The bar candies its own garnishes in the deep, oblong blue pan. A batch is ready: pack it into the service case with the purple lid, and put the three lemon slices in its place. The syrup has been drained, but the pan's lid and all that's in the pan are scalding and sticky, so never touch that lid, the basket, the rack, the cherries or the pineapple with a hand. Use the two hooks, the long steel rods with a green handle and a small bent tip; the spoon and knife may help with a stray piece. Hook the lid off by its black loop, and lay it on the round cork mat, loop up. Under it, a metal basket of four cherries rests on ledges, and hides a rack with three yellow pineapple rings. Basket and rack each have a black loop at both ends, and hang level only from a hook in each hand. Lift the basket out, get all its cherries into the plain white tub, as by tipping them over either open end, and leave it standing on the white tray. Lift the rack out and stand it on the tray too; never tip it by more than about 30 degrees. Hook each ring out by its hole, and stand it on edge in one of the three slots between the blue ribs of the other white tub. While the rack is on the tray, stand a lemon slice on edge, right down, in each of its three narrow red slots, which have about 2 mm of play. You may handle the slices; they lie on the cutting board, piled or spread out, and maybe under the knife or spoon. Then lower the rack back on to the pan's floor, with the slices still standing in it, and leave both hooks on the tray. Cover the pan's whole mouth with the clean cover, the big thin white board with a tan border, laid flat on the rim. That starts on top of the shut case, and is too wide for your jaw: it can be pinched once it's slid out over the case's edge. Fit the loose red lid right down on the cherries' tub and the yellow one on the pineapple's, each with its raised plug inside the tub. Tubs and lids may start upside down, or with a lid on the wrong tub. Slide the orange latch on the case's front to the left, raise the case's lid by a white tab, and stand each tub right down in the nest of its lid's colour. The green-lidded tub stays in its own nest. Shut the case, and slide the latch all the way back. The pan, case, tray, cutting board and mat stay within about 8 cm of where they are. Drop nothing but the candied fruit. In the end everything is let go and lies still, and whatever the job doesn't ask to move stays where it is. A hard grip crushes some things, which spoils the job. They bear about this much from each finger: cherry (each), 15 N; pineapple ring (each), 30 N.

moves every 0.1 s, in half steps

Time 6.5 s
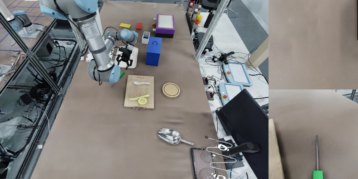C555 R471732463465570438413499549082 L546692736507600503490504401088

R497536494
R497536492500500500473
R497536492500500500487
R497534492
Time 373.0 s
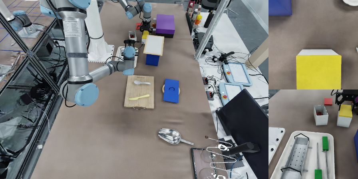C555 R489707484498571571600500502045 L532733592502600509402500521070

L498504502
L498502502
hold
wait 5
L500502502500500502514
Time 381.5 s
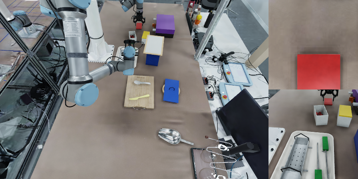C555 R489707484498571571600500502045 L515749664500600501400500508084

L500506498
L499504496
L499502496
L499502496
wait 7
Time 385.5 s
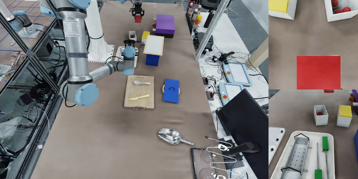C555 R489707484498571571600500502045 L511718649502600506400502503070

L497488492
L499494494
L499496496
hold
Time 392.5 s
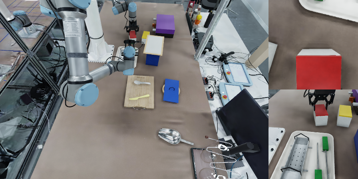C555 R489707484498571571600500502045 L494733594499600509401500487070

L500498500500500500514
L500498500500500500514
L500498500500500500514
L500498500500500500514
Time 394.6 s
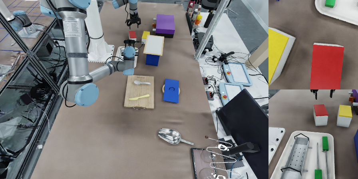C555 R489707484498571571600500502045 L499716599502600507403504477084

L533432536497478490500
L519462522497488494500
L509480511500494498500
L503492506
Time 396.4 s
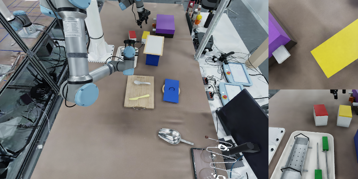C555 R489707484498571571600500502045 L527721616523597500429516431084

L649556677461408465500
L634546683460412467500
L615534679460420469500
L593524666462430473500
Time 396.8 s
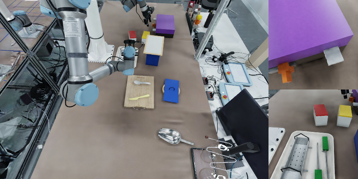C555 R489707484498571571600500502045 L545728636538592496462511408084

L570516642469444478500
L548510609476458483500
L530506575485474490500
L516504544491484493500
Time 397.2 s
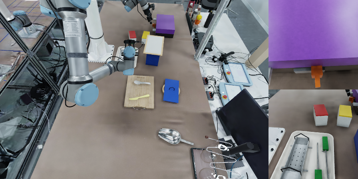C555 R489707484498571571600500502045 L553729652548588494485501401084

L509502525496492497500
L504502514
L501502510
L501502506
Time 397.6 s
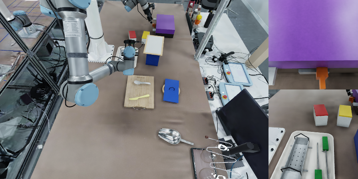C555 R489707484498571571600500502045 L554729654549587494487500401084

L501504506
L501504506
L501504504
L501502504
L501502504
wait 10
L504510498500500500464
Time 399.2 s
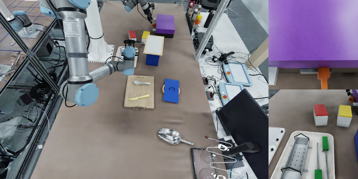C555 R489707484498571571600500502045 L554730655549587494488500401084

L510522497500500500464
L514532496500500500464
L511530495
L513534494500500500476
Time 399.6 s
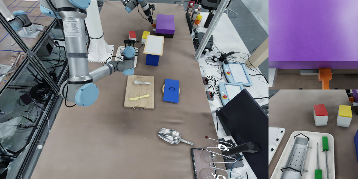C555 R489707484498571571600500502045 L556733655549587494488500401052

L517536494500500500492
L519538494
L517532492
L512522502
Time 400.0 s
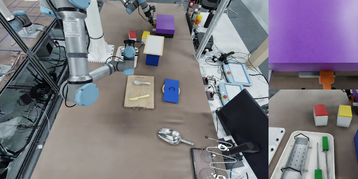C555 R489707484498571571600500502045 L558737655549587494488500401048

L509514511
L507508521
L505504528
L506500533
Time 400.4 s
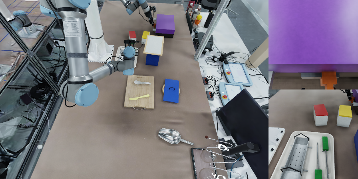C555 R489707484498571571600500502045 L559738657549587494488500401048

L505500536
L505500538
L505500538
L505500538
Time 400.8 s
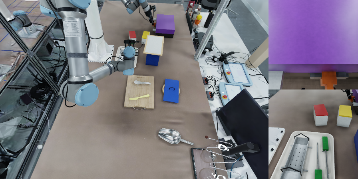C555 R489707484498571571600500502045 L559738661549587494488500401048

L505500538
L487472526
L470446514
L467442506
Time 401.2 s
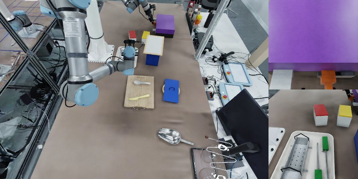C555 R489707484498571571600500502045 L559737665549587494488500401048

L470446504
L480460504
L487472508
L494478517
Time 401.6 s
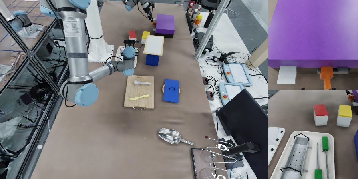C555 R489707484498571571600500502045 L555730666549587494488500401048

L499482526
L501486526
L504488530
L504488534
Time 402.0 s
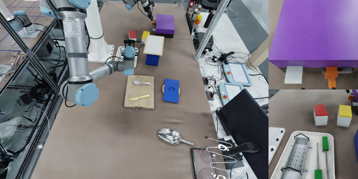C555 R489707484498571571600500502045 L556728669549587494488500401048

L507490539
L507492539
L507492541
L507492539
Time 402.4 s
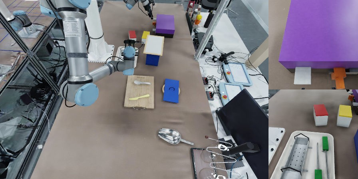C555 R489707484498571571600500502045 L556727674549587494488500401048

L505492540
L504494534
L505496528
L505500524
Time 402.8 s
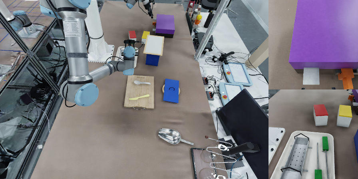C555 R489707484498571571600500502045 L557727678549587494488500401048

L506502517
L508506513
L509510509
L511514505
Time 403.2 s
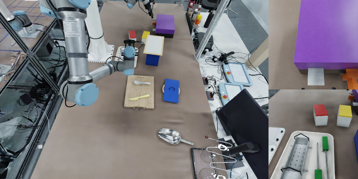C555 R489707484498571571600500502045 L558727680549587494488500401048

L512516502
L510514501
L510512499
L508512497
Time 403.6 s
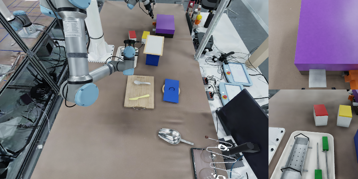C555 R489707484498571571600500502045 L559729681549587494488500401048

L508512497
L508512497
L507512495
L507512495
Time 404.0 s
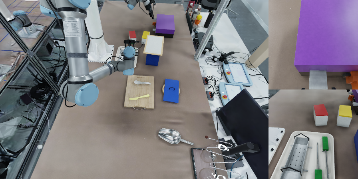C555 R489707484498571571600500502045 L560730681549587494488500401048

L505512495
L505510495
L505510495
L505508495
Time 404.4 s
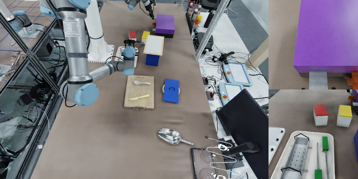C555 R489707484498571571600500502045 L561732681549587494488500401048

L503508496
L503508496
L503508496
L503508496
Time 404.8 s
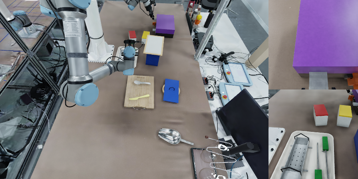C555 R489707484498571571600500502045 L561732681549587494488500401048

L503508496
L505508495
L505508495
L503506496
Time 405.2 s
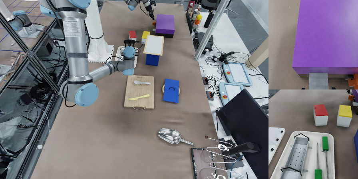C555 R489707484498571571600500502045 L562733681549587494488500401048

L501506496
L501504496
L501502496
L501502494
L499500494
L499500496
L499500496
L499500496
L499500496
L499500496
L499500496
L499500496
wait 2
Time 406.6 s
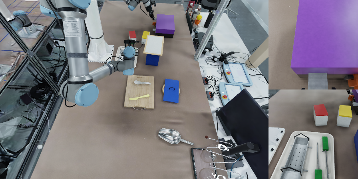C555 R489707484498571571600500502045 L562734680549587494488500401048

hold
hold
hold
hold
L500500500500500500460
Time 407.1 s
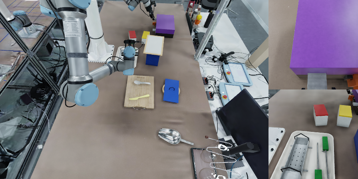C555 R489707484498571571600500502045 L562734680549587494488500401048

L500500502500500500460
L500500502500500500460
hold
L500500500500500500464
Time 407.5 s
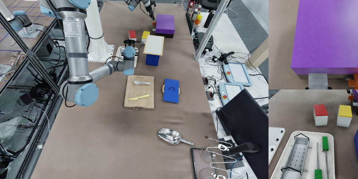C555 R489707484498571571600500502045 L562734680549587494488500401035

L500500500500500500465
L500500500500500500465
L500500500500500500465
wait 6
L504454499499500492490
L506410499498500482490
